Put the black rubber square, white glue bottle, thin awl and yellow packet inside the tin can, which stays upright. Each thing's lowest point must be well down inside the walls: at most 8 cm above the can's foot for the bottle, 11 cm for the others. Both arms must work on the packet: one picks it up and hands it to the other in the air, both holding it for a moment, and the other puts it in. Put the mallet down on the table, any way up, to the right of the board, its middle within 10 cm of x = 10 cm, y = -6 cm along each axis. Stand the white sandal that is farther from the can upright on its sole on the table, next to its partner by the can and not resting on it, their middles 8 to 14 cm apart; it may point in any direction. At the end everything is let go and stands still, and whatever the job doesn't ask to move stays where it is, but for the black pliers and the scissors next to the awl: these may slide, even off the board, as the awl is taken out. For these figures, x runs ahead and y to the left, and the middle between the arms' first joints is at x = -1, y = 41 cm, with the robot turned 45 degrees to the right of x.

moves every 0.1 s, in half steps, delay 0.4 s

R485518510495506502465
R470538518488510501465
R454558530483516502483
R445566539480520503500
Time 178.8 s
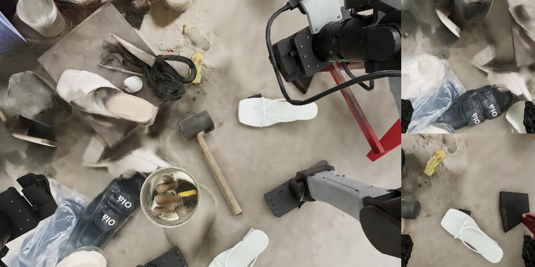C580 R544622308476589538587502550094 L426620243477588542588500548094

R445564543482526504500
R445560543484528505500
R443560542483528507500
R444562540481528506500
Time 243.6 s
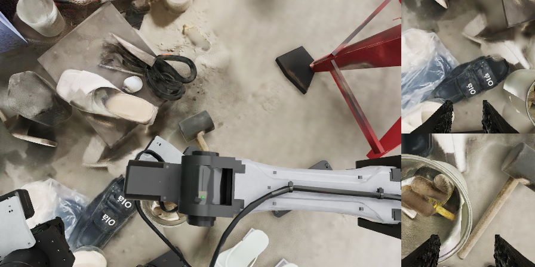C580 R494650252487599511557498582048 L439624229483590539592500539028

R531546539486536506500
R522546535486536506500
R508542523487530507500
R500534516488524509500
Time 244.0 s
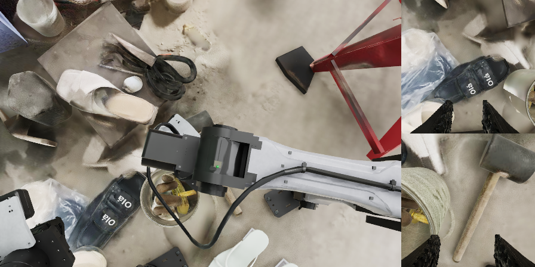C580 R500654260489599510569500572048 L439624229483590539592500539028

R497528510491522509500
R497524505491518509500
R495518504493514510500
R497514505493512508500
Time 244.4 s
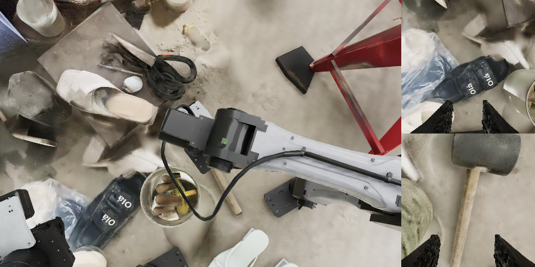C580 R506662266492599508581502559048 L439624229483590539592500539028

R498512504493512508500
R499510502492512507500
R501512503493512505500
R499508502493510505500
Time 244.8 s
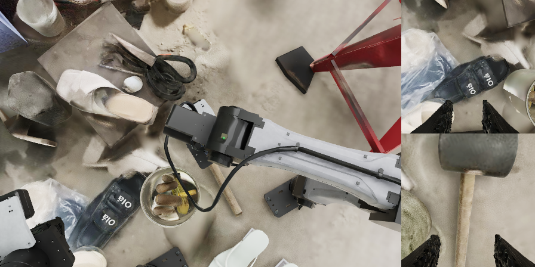C580 R506667268492599507585503552048 L439624229483590539592500539028

R498504499493506505500
R499502497493504505500
R499500497494504503500
R500498496494504503500
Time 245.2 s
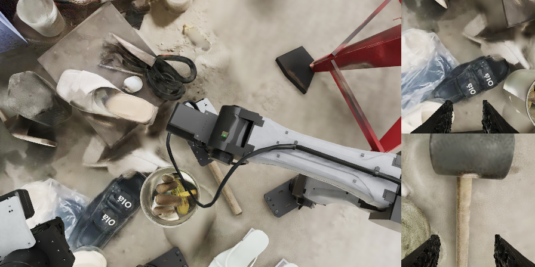C580 R507670269491599507588504548048 L439624229483590539592500539028

R500498496494502503500
R500498496494502503500
R500498496494502503500
hold
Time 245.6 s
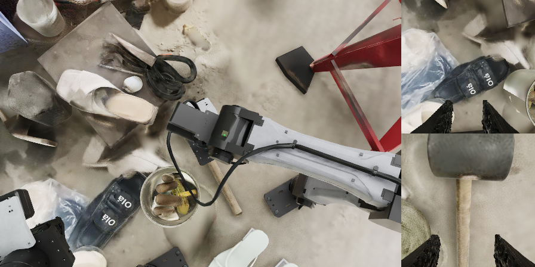C580 R507670269490599507588505547048 L439624229483590539592500539028

hold
hold
hold
hold
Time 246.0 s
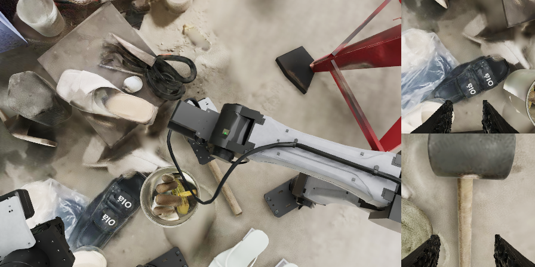C580 R506670269489599505589507545048 L439624229483590539592500539028

hold
R499514502
R496528503
R492552507
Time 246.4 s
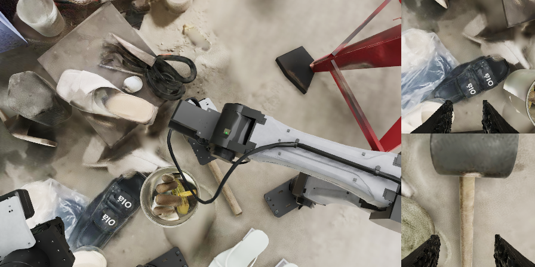C580 R506670268489599504589508545048 L439624229483590539592500539028

R484568509
R483554511
R478556511
R476554510
R480560507
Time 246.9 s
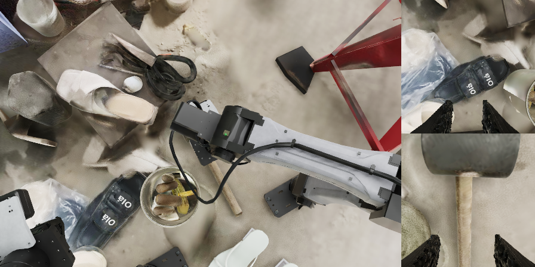C580 R507674268489599504589508545048 L439624229483590539592500539028

R486546506
R483538507
R485534508502498501500
R488538505
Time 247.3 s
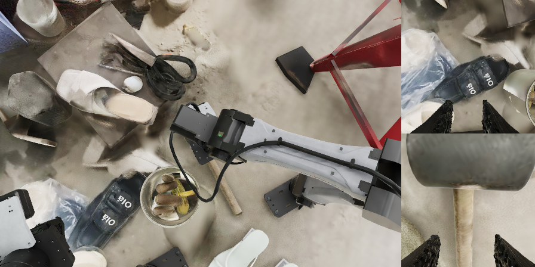C580 R506682269489599504589508545048 L439624229483590539592500539028

R494538503
R492534502
R492534502
R494534503
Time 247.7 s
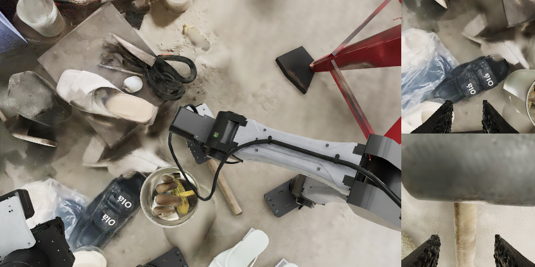C580 R504687270487599505589509545048 L439624229483590539592500539028

R495532502
R496526500
R497520501
R498518499
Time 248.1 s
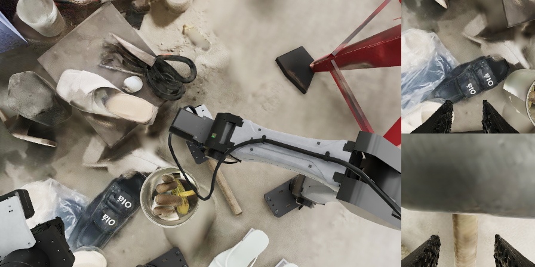C580 R504690270487599505589509545048 L439624229483590539592500539028

R501518498498496495500
R501518498498498495500
R501518498498498495500
R501514498498498495500
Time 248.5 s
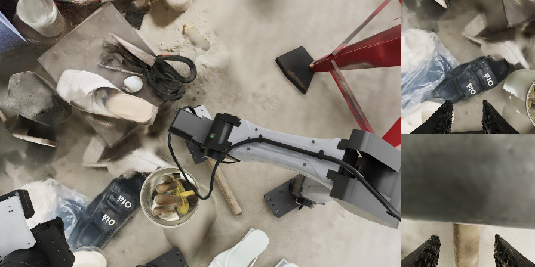C580 R503691271486599505589510545048 L439624229483590539592500539028

R501506498
hold
hold
hold
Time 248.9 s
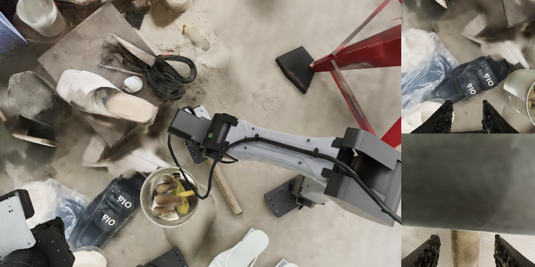C580 R503693270488599505589509545048 L439624229483590539592500539028

R499498502500498500460
R499498502500498500460
R499498502500498500473
R500498500501500498478
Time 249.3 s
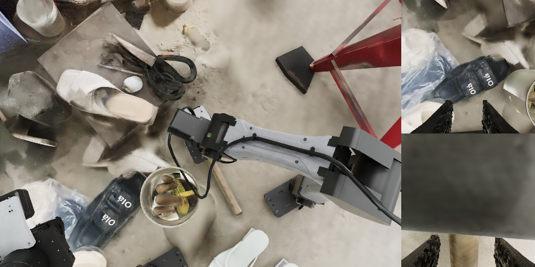C580 R503694270489599504589508545048 L439624229483590539592500539028

R499498502501500498478
R499496502500500500478
R507472504
R517448502
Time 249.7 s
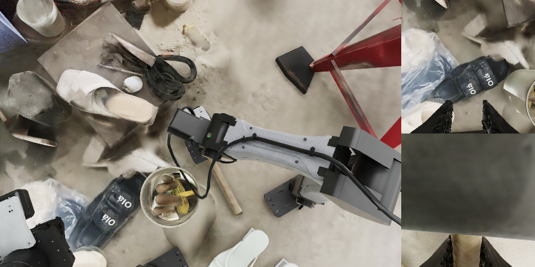C580 R503694270488599504589509546022 L439624229483590539592500539028

R544428519502508501490
R566410538503516504490
R569416558503522506490
R567436561504522505490
R563454559503518504490
R539462537503510504490
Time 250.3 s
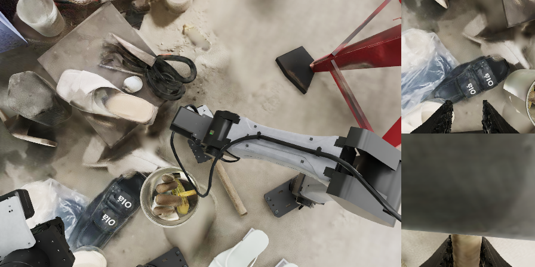C580 R507690271491600503590507544022 L439624229483590539592500539028

R529462547505506507490
R522460560507506508490
R523458576509508509490
R516462588510506507490
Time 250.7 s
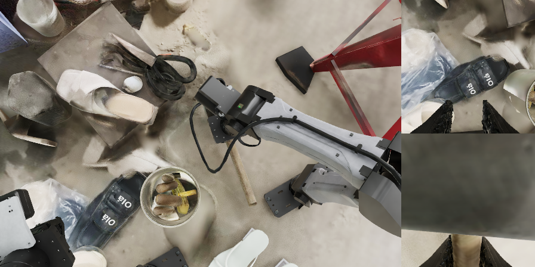C580 R519685281492600504595506530022 L439624229483590539592500539028

R506472590506500506490
R501478591504496502490
R497478564504496505490
R495476563506494506490
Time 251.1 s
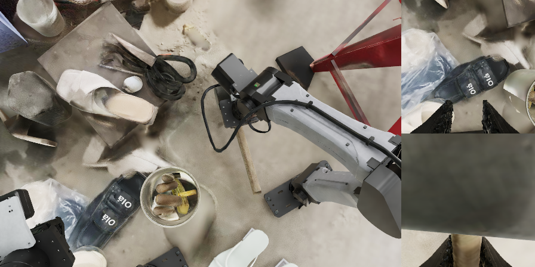C580 R524682290491599505597508524022 L439624229483590539592500539028

R494476570506494506490
R492476591504496505490
R492476573506498506490
R494474570505498507490
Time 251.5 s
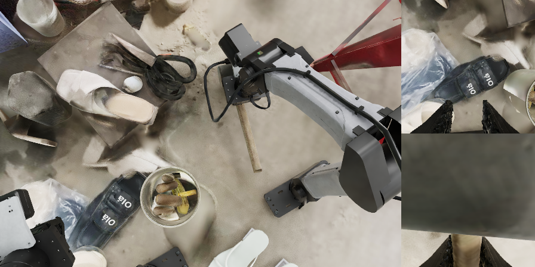C580 R526682303492600506597507523022 L439624229483590539592500539028

R497474569503496506490
R495474588503498506490
R496476571506498506490
R496474566504498505490
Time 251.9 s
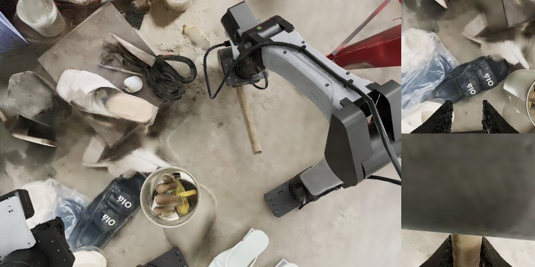C580 R526682315492599506597506524022 L439624229483590539592500539028

R496476566503496504490
R496476587504498505490
R499490581504500505490
R502502567503500506490
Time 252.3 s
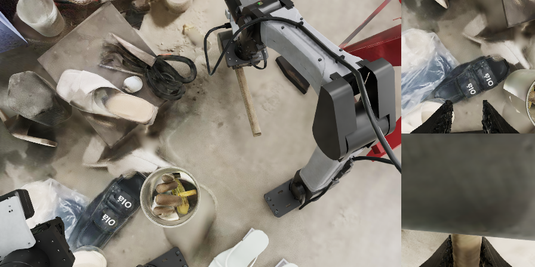C580 R526682327491599507597507524022 L439624229483590539592500539028

R499500536
R497508519
R493508512503498506490
R491512513506498506490
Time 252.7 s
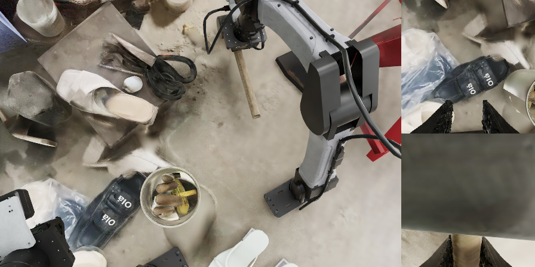C580 R526683340491599508597507524022 L439624229483590539592500539028

R492516511506500506490
R493520512506500506490
R493518512506500506490
R492514514506500506490
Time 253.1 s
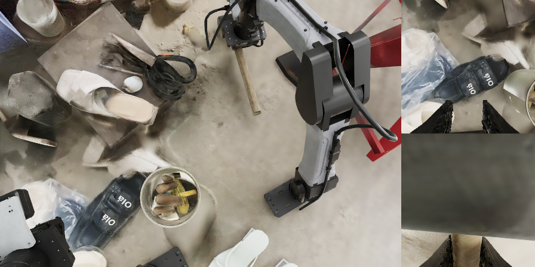C580 R527687341492600505597507525022 L439624229483590539592500539028

R491510513508500507490
R492510511508500507490
R492510511506500506490
R492504511506500506490
